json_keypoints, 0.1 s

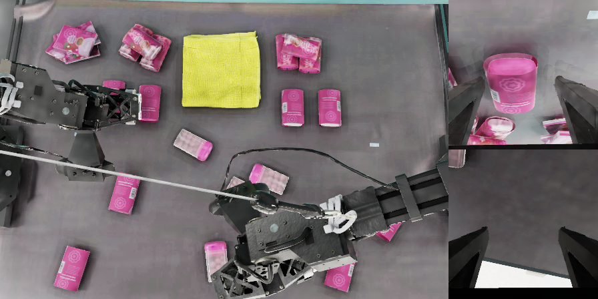R -178 -63 71, -24 -11 -97, 39 -92 1, 55. L 139 231 21, 39 3 -92, -1 100 3, 56. Camera -169 6 806, 28 1 -96, 2 -100 0
{"right": {"points": [-149.7, -50.1, 187.1, -192.8, -28.3, 70.9, -163.6, -97.7, 71.5]}, "left": {"points": [92.6, 227.8, 131.9, 138.7, 269.5, 22.4, 139.5, 193.1, 20.3]}}

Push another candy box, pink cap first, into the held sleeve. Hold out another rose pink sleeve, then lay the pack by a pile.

{"right": {"points": [-155.5, -29.2, 187.0, -203.9, -25.2, 70.8, -150.0, -78.8, 71.4]}, "left": {"points": [73.2, 218.0, 174.7, 111.3, 266.0, 64.5, 125.9, 190.5, 63.6]}}
